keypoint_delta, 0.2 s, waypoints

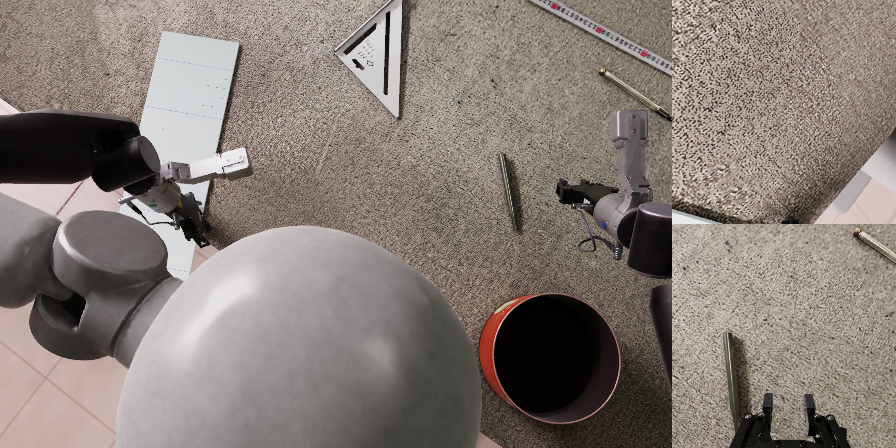R 403 909 205, 1 88 48, 100 0 -2, 29. L -244 1012 150, 25 94 -22, 27 -28 -92, 0. Camera 1023, 0 99 15, 100 0 0

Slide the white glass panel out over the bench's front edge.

R500500500496500500505500500 L479501502496502500496501500
